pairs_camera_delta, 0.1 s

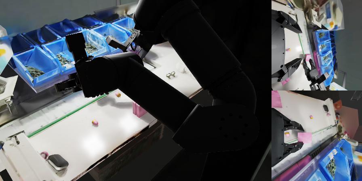R -136 -23 1040, -63 74 25, -37 -57 74, 50. L -199 -29 812, -37 2 93, 88 -30 36, 108. Camera 692, -1 -78 -62

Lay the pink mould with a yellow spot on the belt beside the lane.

R: position x=-4 y=-12 z=+22 rotation rx=-0.6 ry=+8.0 rz=+3.7 grip=-12
